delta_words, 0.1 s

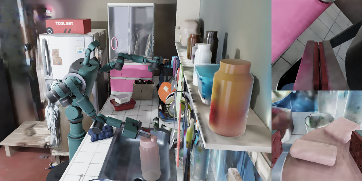R 69 698 1208, 95 31 -6, -6 0 -100, 49. L 176 577 2195, 1 51 86, 75 -57 33, 0. Camera 972, 0 34 94, 100 0 0

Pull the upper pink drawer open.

R left 19 up 23 away 5 close 14 L left 2 down 2 away 11 tipaway 0
